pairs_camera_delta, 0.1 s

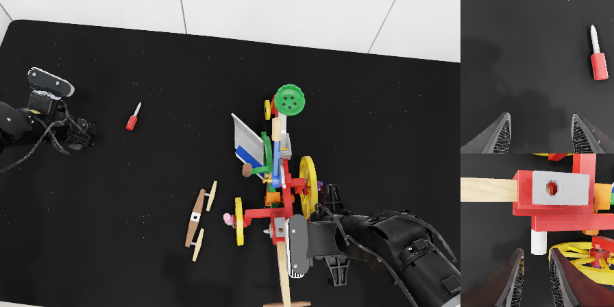R 130 127 697, -28 12 95, -6 -99 10, 19. L -287 -54 819, 23 -9 97, 92 35 -19, 47. Camera 800, 0 -36 -93

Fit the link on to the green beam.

R: position x=+0 y=+0 z=+0 grip=-1 | L: position x=-39 y=-4 z=+1 rotation rx=+1.1 ry=-4.2 rz=-6.9 grip=+1
